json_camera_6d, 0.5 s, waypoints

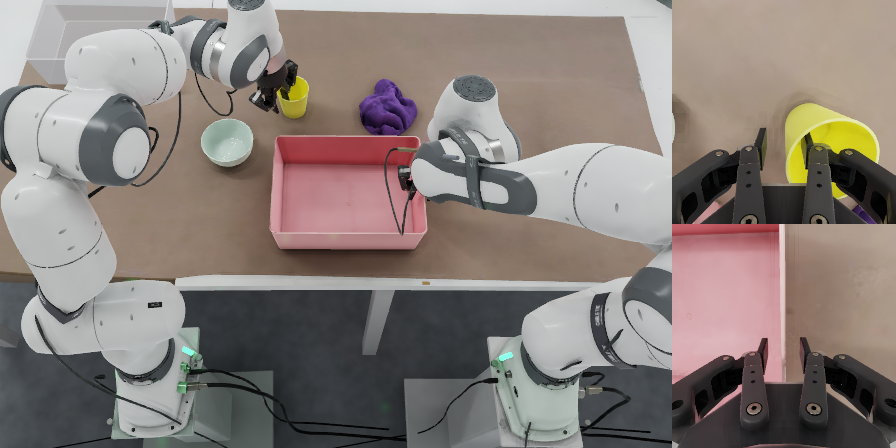R 181 -63 1203, -13 45 89, 99 6 11, 37. L -133 -288 1337, 8 36 93, 66 -72 22, 36. Camera 1121, 1 -45 -89
{"right": {"position": [0.181, -0.063, 1.203], "rotation": [0.005, -0.893, 0.450, 0.992, 0.061, 0.109], "gripper": 0.037}, "left": {"position": [-0.133, -0.288, 1.337], "rotation": [-0.745, -0.597, 0.297, 0.661, -0.719, 0.216], "gripper": 0.036}}

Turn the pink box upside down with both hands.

{"right": {"position": [0.181, -0.062, 1.203], "rotation": [-0.003, -0.893, 0.450, 0.992, 0.055, 0.115], "gripper": 0.036}, "left": {"position": [-0.134, -0.290, 1.332], "rotation": [-0.747, -0.598, 0.290, 0.660, -0.720, 0.216], "gripper": 0.036}}
